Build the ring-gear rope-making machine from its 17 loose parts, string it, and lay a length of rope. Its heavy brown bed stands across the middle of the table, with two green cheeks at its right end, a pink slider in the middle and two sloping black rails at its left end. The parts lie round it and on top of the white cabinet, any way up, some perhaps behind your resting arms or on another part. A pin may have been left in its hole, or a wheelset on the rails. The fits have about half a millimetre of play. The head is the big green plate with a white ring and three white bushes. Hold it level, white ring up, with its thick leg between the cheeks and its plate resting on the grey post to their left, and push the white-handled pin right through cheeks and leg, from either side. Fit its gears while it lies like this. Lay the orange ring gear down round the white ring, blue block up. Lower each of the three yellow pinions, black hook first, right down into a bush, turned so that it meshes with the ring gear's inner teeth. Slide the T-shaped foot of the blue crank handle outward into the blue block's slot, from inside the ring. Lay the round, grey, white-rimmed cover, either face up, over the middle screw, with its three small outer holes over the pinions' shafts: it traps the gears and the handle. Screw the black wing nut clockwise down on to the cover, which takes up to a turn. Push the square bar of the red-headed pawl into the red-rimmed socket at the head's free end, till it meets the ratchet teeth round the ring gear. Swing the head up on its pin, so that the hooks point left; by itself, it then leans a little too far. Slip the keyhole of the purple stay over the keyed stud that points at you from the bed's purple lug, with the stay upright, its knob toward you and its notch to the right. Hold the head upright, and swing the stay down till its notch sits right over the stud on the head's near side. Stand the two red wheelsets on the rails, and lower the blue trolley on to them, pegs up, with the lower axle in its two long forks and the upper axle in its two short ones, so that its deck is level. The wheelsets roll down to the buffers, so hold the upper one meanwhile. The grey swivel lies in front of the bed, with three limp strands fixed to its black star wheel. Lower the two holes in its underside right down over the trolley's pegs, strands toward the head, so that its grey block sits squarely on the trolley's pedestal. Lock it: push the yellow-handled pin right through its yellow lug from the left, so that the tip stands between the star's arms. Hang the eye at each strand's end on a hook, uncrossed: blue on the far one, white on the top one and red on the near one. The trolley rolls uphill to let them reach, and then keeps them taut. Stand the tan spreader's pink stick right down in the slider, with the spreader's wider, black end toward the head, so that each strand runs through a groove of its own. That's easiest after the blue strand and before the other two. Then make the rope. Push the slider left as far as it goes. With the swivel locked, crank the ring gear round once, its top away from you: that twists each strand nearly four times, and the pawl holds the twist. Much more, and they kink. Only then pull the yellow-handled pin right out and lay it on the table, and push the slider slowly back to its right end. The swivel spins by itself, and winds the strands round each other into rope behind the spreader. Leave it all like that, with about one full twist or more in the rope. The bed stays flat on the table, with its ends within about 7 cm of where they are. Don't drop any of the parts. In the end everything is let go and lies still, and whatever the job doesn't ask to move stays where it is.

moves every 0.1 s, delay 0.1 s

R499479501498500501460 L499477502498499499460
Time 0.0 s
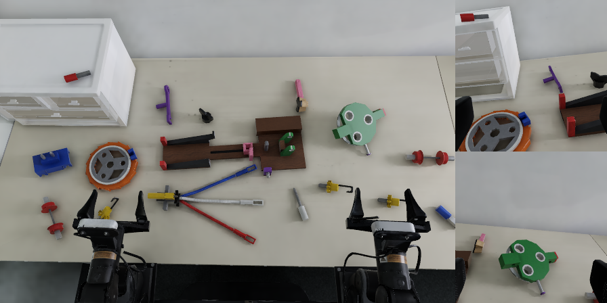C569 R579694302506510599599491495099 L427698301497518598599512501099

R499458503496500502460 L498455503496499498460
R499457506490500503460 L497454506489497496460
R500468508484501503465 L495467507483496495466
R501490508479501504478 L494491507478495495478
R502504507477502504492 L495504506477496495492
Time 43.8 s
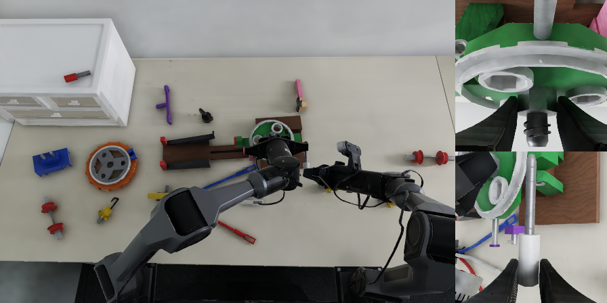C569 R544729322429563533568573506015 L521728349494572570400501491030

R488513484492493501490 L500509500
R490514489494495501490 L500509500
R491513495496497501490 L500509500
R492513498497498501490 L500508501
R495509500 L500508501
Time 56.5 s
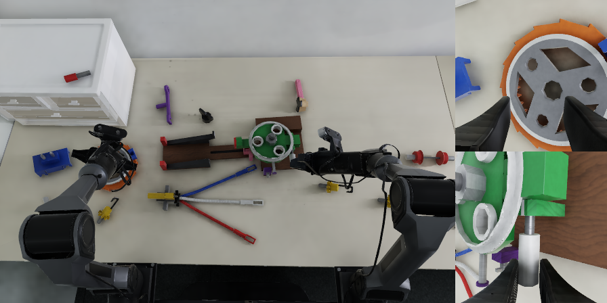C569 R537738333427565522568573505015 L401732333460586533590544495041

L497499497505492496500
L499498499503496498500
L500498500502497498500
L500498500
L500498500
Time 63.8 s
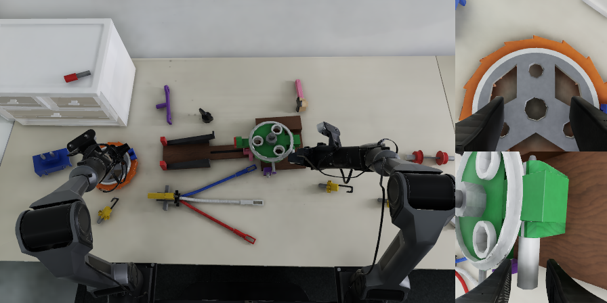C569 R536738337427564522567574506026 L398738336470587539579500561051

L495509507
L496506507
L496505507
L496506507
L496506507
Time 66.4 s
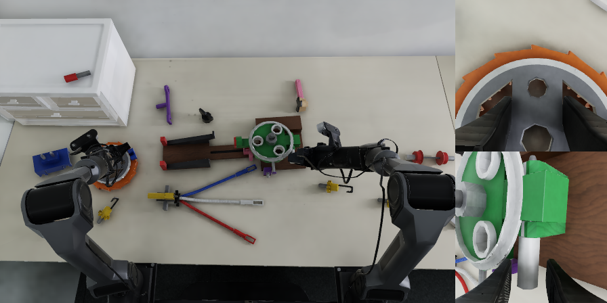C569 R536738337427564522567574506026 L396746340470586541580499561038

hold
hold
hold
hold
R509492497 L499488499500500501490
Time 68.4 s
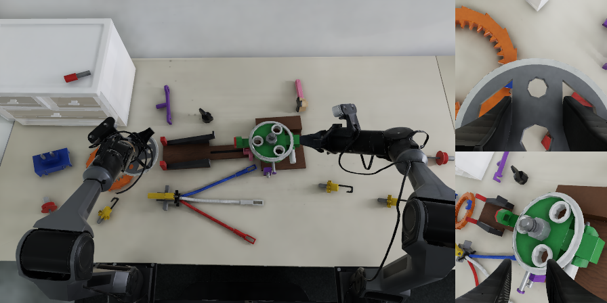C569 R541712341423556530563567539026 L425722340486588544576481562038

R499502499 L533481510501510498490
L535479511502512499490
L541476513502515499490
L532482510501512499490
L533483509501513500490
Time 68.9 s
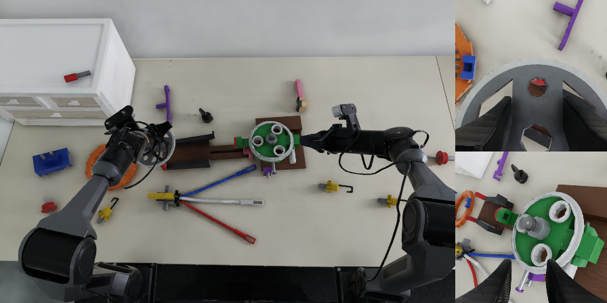C569 R541712341423556530563566541026 L438715344495588547584478550038

L536483509501514500490
L540481510501516501490
L542479510502517501490
L543479509502518502490
L540481508502517502490
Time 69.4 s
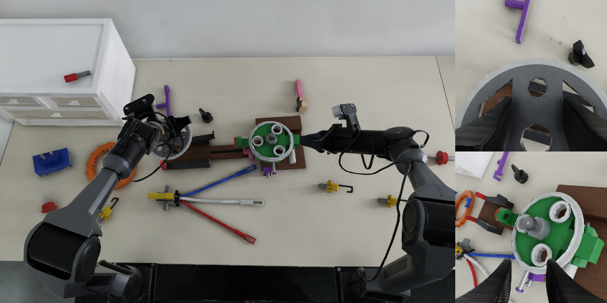C569 R541712341423556529563566541026 L451709347503587549592479532038

L541480507502518502490
L542480506502518503490
L538482505502516502490
L540482504502517503490
L542481503503518503490
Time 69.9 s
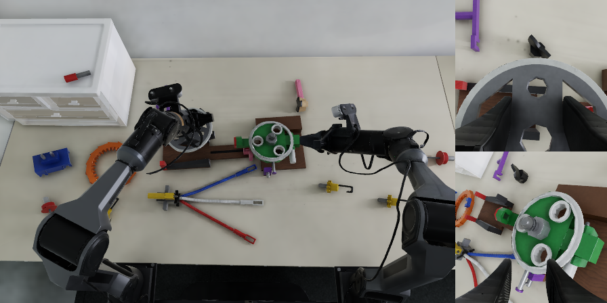C569 R541713341423556529563566541026 L466702350510586549598483510038

L539482502503517502490
L540483502503517502490
L542483503503518503490
L540485503503516503490
L543486504503517503490
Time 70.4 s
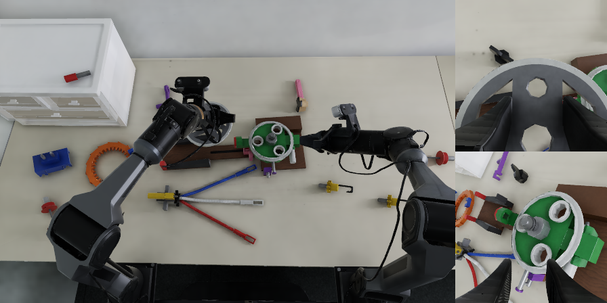C569 R541713341423556529563566541026 L480697352517585549598487487038

L545488505503517503490
L543489505503517503490
L542496510503515503490
L541503515503513503490
L541507519503513503490
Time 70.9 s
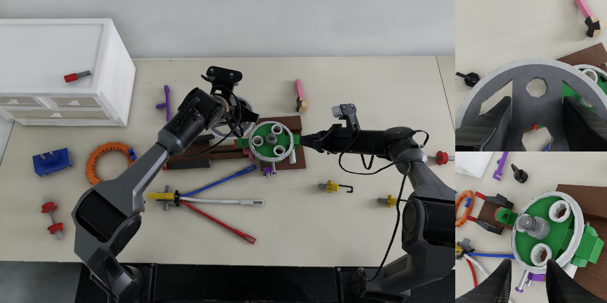C569 R541713341423556529563566541026 L496695356523585548594493467038

L532514523502509502490
L523520526501505502490
L517523528
L511514520
L505515521501500500490
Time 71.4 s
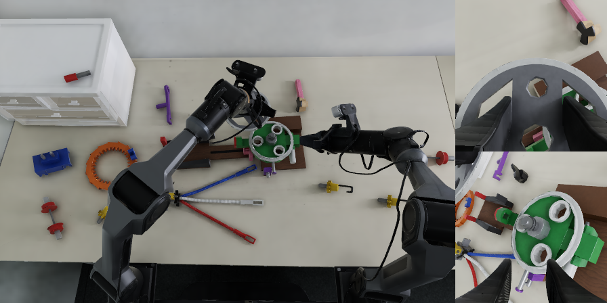C569 R541713341423556529563566541026 L506705365523586546591498459038

L501517524501498499490
L499521529501497499490
L500515523
L499515523502498499490
L498517524502498499490
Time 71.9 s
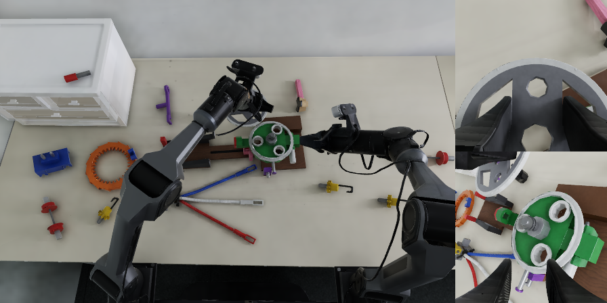C569 R541713341423556529563566541026 L504716374519587545593499463038

L497521528502497499490
L498515522502498499490
L496516521502497499490
L495518523503497499490
L494522526503496499490
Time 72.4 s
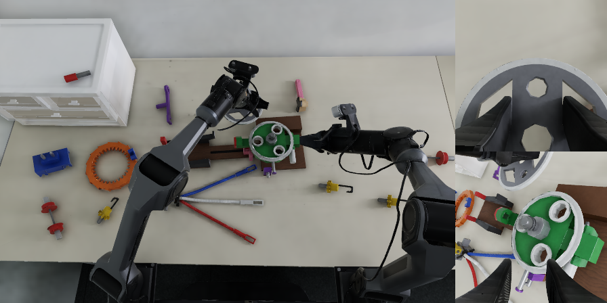C569 R541713341423556529563566541026 L501727381516588544594499467038

L495516521503497499490
L495514518502498499490
L496510516503498498490
L497508515503499498490
L498507514503499498490
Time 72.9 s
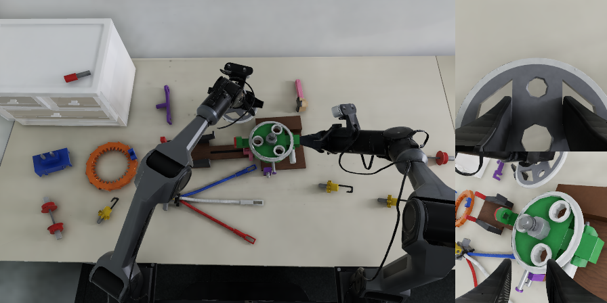C569 R541713341423556529563566541026 L498738387513589544596500472038

L501503511503499498490
L503501508503500498490
L504499507503500498490
L504499506503501498490
L504501506503500499490
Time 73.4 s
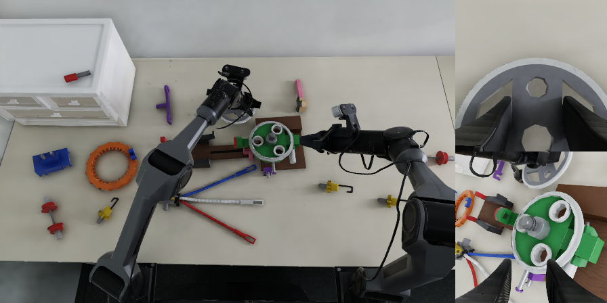C569 R541713341423556529563566541026 L496743389512589544596500473038

L504502505503500499490
L504503505503500499490
L504501504503501499490
L504498503
L504496503
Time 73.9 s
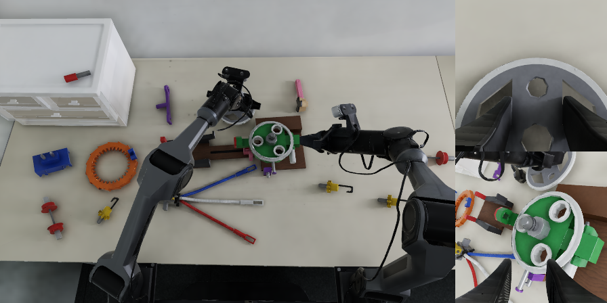C569 R541713341423556529563566541026 L496746390512588545596500474038

L504495503
L504494503
L504494503
L503494503
L502495502
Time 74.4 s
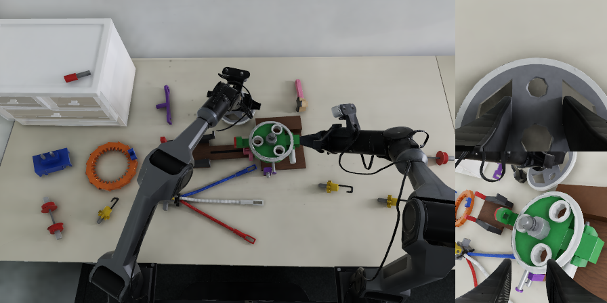C569 R541713341423556529563566541026 L496746390513588546596500474038

L502496502
L502496502
L501496502
L501498501
hold
hold
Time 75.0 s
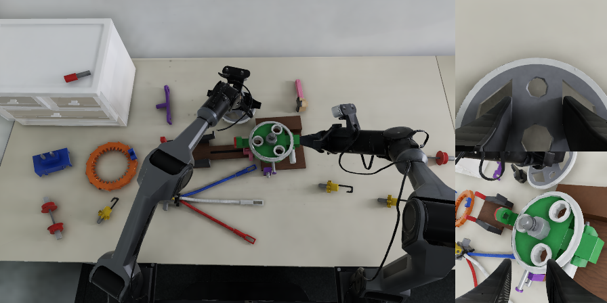C569 R541713341423556529563566541026 L497745391513587547596500473038

L500504500
L500507500
L500510500
L500513499
L499515498
L499516497
L499516497
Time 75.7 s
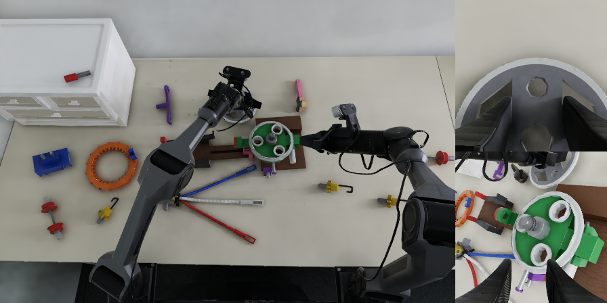C569 R541713341423556529563566541026 L497746392514586548596500473038

L499514497
L499511497
L499509497
L499508497
L499508497
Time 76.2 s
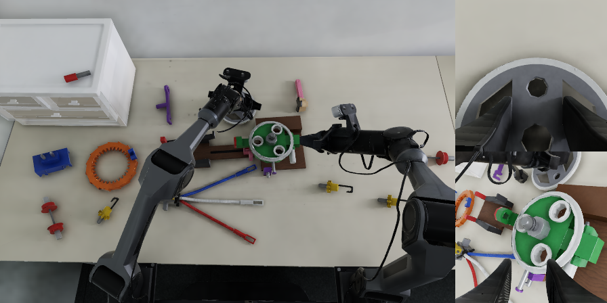C569 R541713341423556529563566541026 L497748392514587548596500473038

L499508497
L499507497
L499505498
L500502499
hold
hold
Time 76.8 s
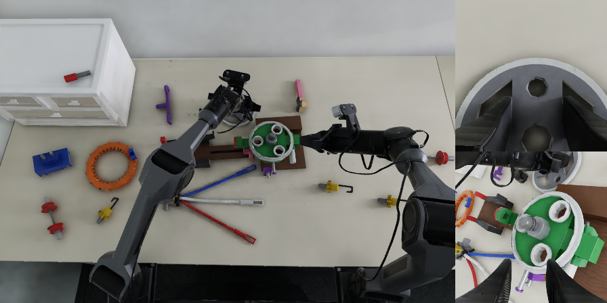C569 R541713341423556529563566541026 L497750391513587547596500473038

L500500500501500500514
L500500500501500500512
L500500499500500500510
hold
hold
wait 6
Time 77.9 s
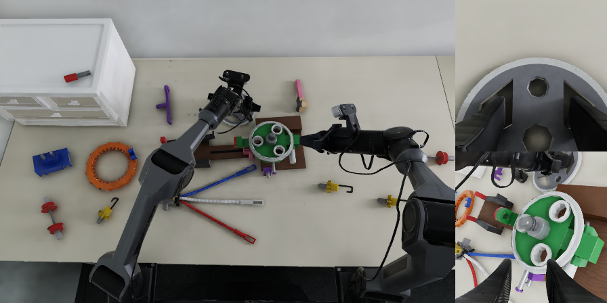C569 R541713341423556529563566541026 L497750391513587548596500473049

hold
L500488494
L499477488
L487462492502501500500
L476452499504501500500
L463449508507502500500
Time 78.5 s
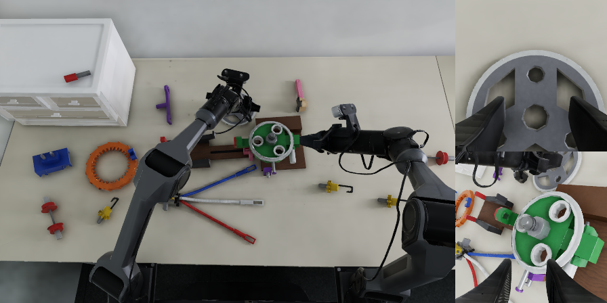C569 R541713341423556529563566541026 L495742388513587547596501472049

L453449515508502500500
L448451516509502501500
L447452515509502501500
L449452511510502502500
L449452509510502502500
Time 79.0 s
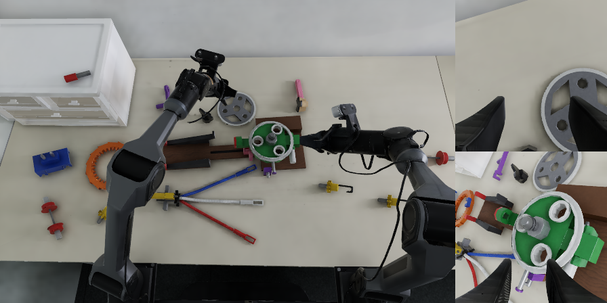C569 R541713341423556529563566541026 L477721391513582555595505469049

L448453505510502503500
L447453503511502504500
L447454500511502504500
L447454498511502505500
L447454494511501506500
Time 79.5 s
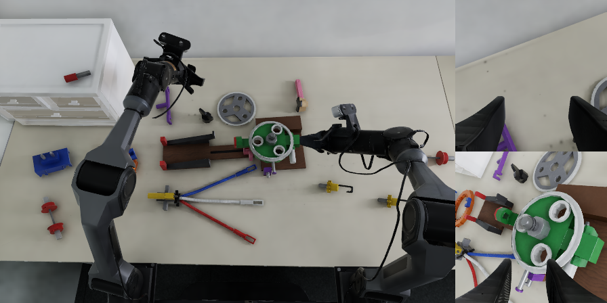C569 R541713341423556529563566541026 L456702392512575565593514467049

L447454491512501506500
L447455487512500507500
L447455485512500508500
L447458482511500509500
L446459479511499509500
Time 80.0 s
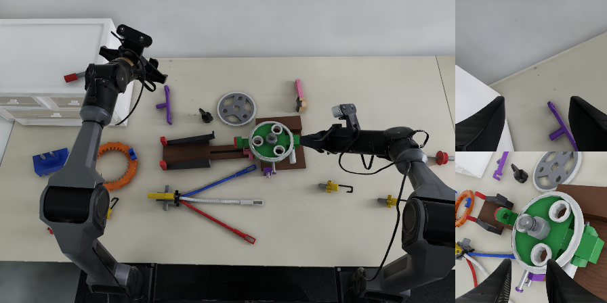C569 R541713341423556529563566541026 L435683386506566574590528468049

L452467479509499509500
L458474480508498508500
L462478481507498508500
L474486488505498505500
L473488487504498505500
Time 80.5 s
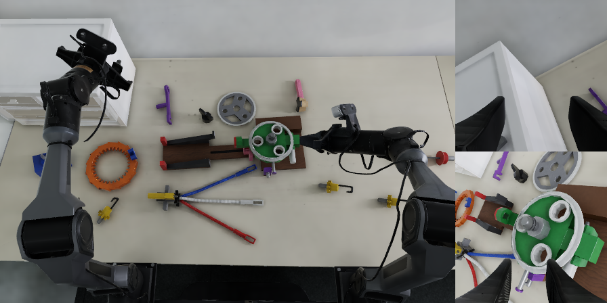C569 R541713341423556529563566541026 L417671377498559581586542472049

L470490483504497506500
L464489478504497507500
L472491485504497505500
L472496485502497505500
L469501482501496505500
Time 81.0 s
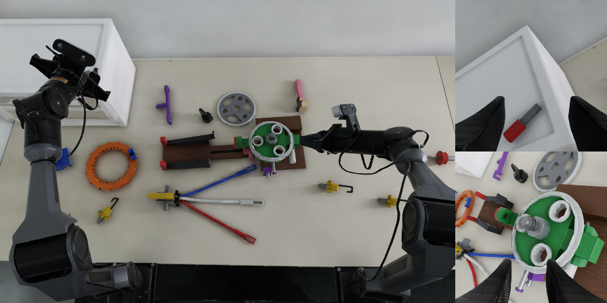C569 R541713341423556529563566541026 L406668369492556582583550475049

L464505478500496506500
L472503484501497505500
L475510487499497503500
L473517486497496502500
L470524483496495501500
